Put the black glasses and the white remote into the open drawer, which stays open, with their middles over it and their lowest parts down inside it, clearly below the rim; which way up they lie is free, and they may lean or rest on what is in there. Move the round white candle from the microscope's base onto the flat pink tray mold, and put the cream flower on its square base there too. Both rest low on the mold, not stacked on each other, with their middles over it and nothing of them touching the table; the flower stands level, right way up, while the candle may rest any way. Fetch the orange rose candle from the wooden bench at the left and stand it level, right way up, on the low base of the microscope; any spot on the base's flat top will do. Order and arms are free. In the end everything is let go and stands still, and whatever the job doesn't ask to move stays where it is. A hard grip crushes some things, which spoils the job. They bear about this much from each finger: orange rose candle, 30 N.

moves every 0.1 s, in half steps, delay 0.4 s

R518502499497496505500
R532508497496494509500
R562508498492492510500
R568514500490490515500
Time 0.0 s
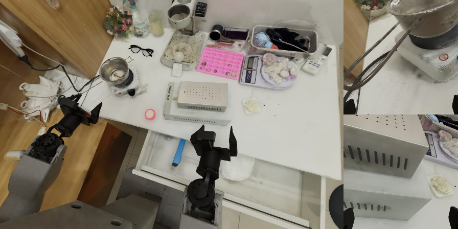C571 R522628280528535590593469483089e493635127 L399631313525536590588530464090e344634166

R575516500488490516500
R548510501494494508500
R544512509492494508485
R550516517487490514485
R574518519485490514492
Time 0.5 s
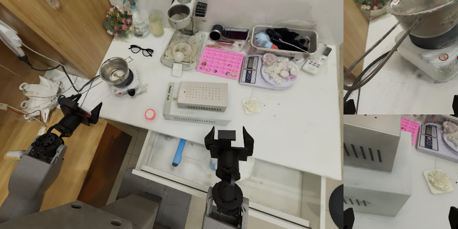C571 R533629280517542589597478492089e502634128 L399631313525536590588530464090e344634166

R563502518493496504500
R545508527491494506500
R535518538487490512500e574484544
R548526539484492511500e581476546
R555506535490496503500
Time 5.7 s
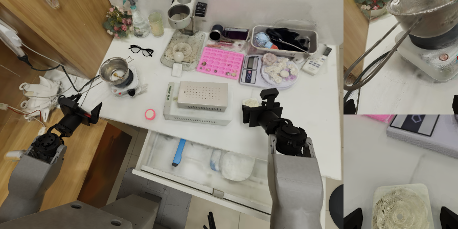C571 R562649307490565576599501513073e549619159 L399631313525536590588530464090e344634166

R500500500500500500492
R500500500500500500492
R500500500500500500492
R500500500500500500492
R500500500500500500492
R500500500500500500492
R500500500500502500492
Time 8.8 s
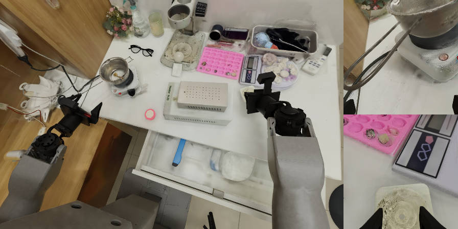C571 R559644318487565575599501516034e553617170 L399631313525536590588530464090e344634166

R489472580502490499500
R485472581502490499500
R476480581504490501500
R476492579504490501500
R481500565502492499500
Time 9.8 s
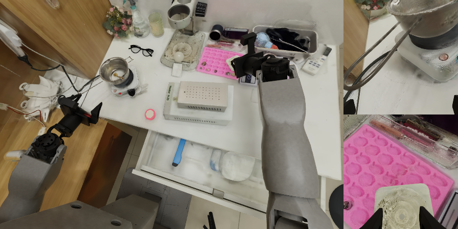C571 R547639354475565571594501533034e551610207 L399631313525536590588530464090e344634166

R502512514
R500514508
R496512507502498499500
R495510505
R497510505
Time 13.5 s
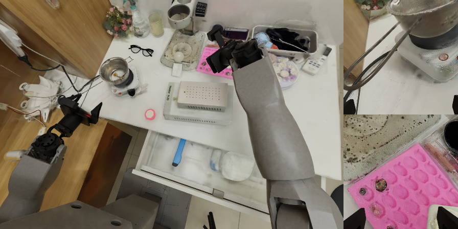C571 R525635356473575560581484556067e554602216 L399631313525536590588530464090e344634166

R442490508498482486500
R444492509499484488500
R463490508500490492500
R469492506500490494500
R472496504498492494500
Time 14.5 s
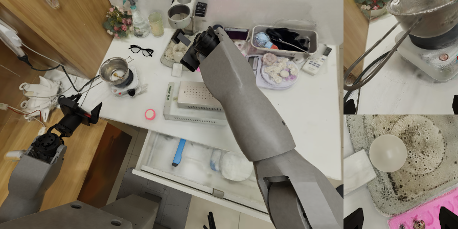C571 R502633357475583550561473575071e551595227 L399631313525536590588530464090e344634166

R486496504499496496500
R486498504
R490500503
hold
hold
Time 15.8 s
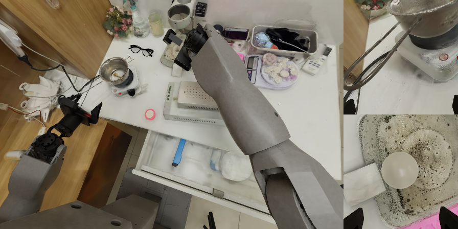C571 R496633358476585548555471579071e550592232 L399631313525536590588530464090e344634166

R476520519
R484514517
R490514515
R490510509
R494508508
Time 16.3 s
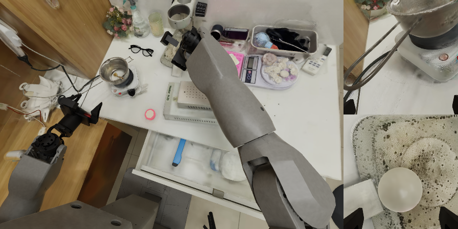C571 R492639363476585548554471579071e544594235 L399631313525536590588530464090e344634166

R490508509
R490510509
R490508509
R490508509
R493504506
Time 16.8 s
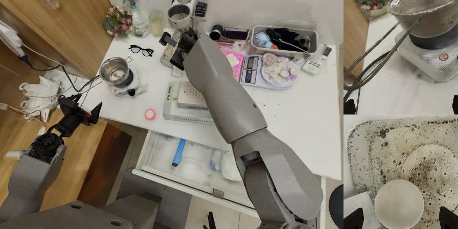C571 R490642365476585548554471579071e542595237 L399631313525536590588530464090e344634166

R497502503
hold
hold
R499500502502498499495
R499500502502498499495
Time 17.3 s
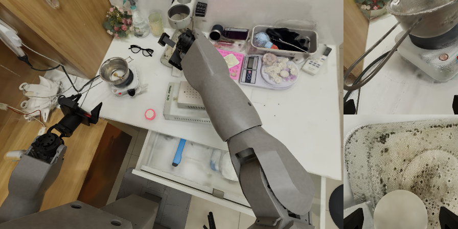C571 R489644367476585547554471579071e539596239 L399631313525536590588530464090e344634166

R500500500499500498490
R500500500500500500490
R500498500500500500490
R500500500500500500490
R500500500500500500490
R500500500500500500490
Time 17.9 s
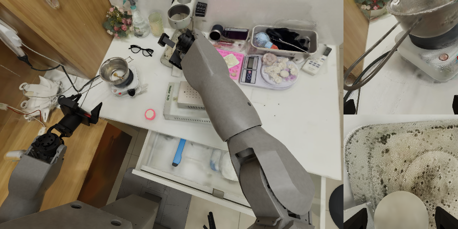C571 R488644367476585548553471579061e539596239 L399631313525536590588530464090e344634166

R500500500500500500490
R500500500500500500495
R500500500500500500495
R500500500500500500495
R500500500500500500505
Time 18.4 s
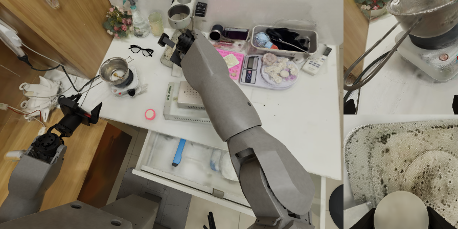C571 R488644367476585548553470579046e539596239 L399631313525536590588530464090e344634166

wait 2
R503494497
R508488492
R530478479502502499500
R553470467506504498500
R551478474
R564490485504506499500
R570496491502508499500
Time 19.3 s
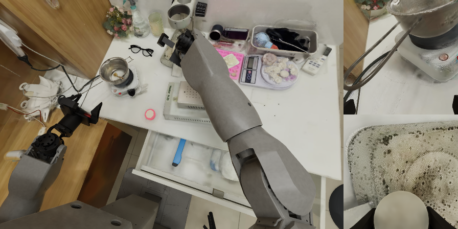C571 R488643366476584548553470580046e540595238 L399631313525536590588530464090e344634166

R572496489502506501500
R548496493
R555500506500508500500
R563504518498510499500
R563504526498510501500
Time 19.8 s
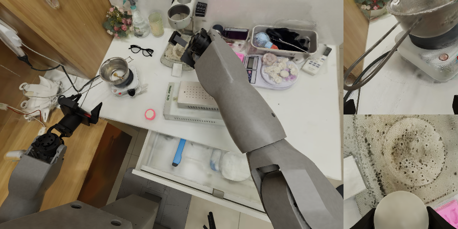C571 R501638362479583552556467576046e548594232 L399631313525536590588530464090e344634166

R564504528498508501500
R551506526496506501500
R533508522496506501500
R520508519
R512510515499502502500
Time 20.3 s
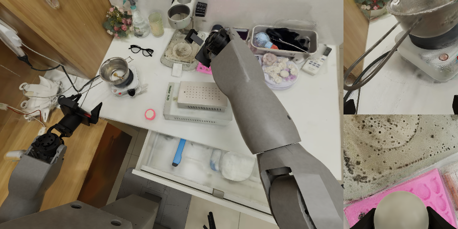C571 R518640364483583553561467572046e551593230 L399631313525536590588530464090e344634166

R511512511
R510512508
R505512505
R504510505
R501510504498500501500
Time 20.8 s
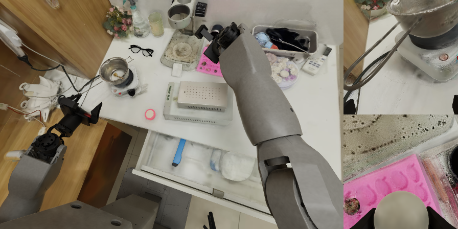C571 R526642369485584552565469570046e549591233 L399631313525536590588530464090e344634166

R501512502
R499508502
R496506501
R498504501
hold
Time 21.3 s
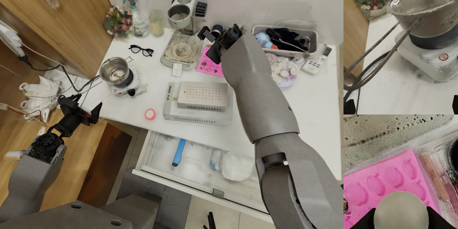C571 R528646370485585551565470569046e548592234 L399631313525536590588530464090e344634166

hold
hold
hold
R498500501500500500523
R498500501500500500523
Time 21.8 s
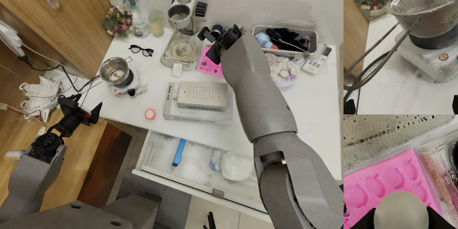C571 R528646370485585551565470569046e547592235 L399631313525536590588530464090e344634166

R498500501500500500515
hold
hold
hold
hold
hold
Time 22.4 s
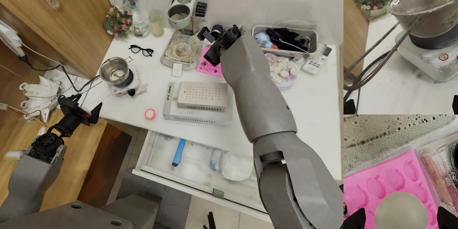C571 R527646370484585551565470570067e548592234 L399631313525536590588530464090e344634166

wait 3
R503486495
R507474488500502500500
R534456472504512505500
R568444459506520509500
R590458457506526507506
R591488454504526505506
R575504457502524508500
R533510470500512506500
R537508475502512506506
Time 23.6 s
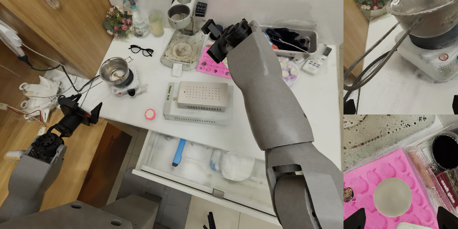C571 R533635367485582556572470563068e553591229 L399631313525536590588530464090e344634166

R553502475504520507506
R567492473506524509500
R583500469504526507505
R580512466502524508505
R570512468503524510500
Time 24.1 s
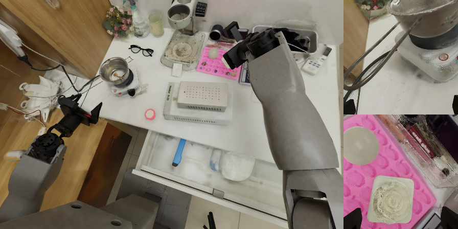C571 R547635359489580559582473551074e558593219 L399631313525536590588530464090e344634166

R569510471503524510506
R572510474504524507506
R568510477504524507500
R572512474502526508500
R574512474500526508500
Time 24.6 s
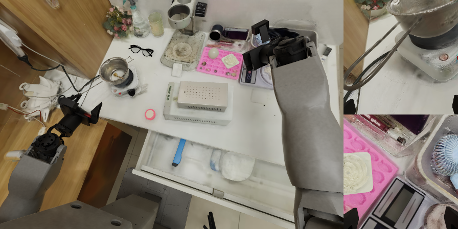C571 R565632354497576565593478531081e561596210 L399631313525536590588530464090e344634166

R570510477502524508500e506500486
R571510479502524508500e507498488
R575508478502524508500
R575506478502526506500
R571508479500526508500
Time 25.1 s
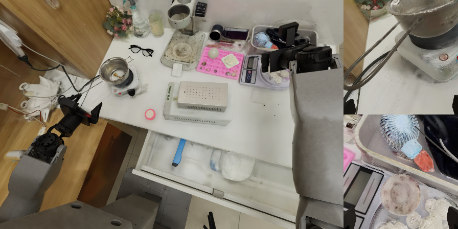C571 R584632349507573568599485507086e561600205 L399631313525536590588530464090e344634166

R567512480500526508500
R560512484500524508500
R559514482500524508500e503494503
R559514482500524508500e505490505
R557508482500520506500
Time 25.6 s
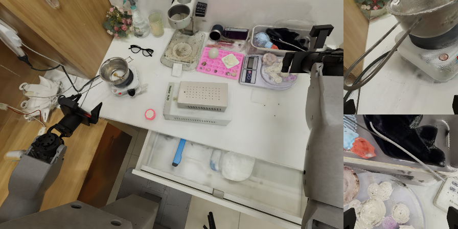C571 R603632344517572568598491485086e561600204 L399631313525536590588530464090e344634166

R548498487501514502500
R535494492501512504500
R528496495501512504500
R524502496499510504500e507488504
R517504495499508502500e511484501
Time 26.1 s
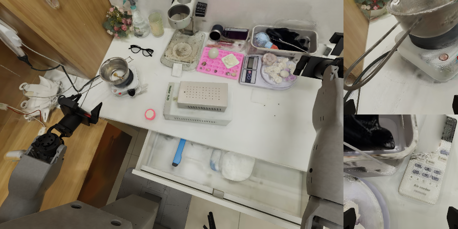C571 R615637340524574563594497467086e560601205 L399631313525536590588530464090e344634166

R518498497500506500500
R528490495502508499500
R525494493501508502500
R519498495501506502500
R514498496e514484498
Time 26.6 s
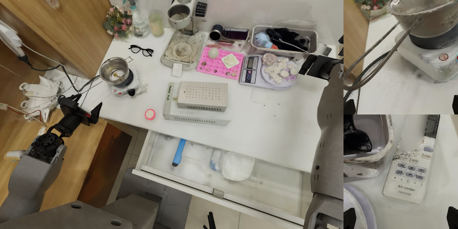C571 R621638338527575561591500459086e561599206 L399631313525536590588530464090e344634166

R508498498e514484496
R510494497
R514488498
R508492500
R504496499
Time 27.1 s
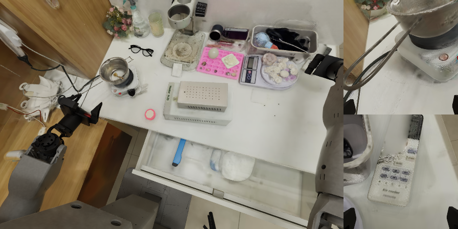C571 R625637337529575560589501455086e562597207 L399631313525536590588530464090e344634166

R504498499
R504498499
hold
hold
R505502503
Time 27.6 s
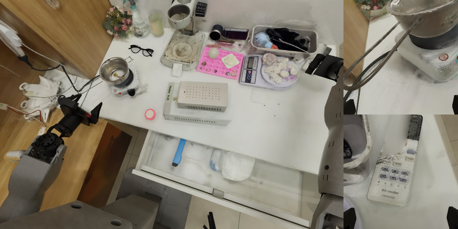C571 R625637337529575560589501455086e563596207 L399631313525536590588530464090e344634166

R510504506
R512506507
R509506510
R504506507
R500508508e506484507
R503510510e508482508
R510506508
R517498508
